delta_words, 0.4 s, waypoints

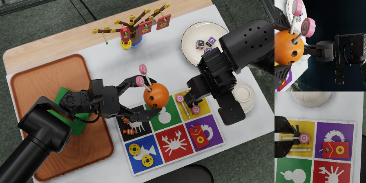R 182 835 208, 0 100 1, -92 0 -39, 16. L 59 758 194, 96 21 18, 18 0 -98, 76. Camera 877, 0 96 26, 100 0 0

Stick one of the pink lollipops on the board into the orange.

R right 1 down 13 near 2 tipaway 0 close 1 L right 0 tipaway 0 close 41
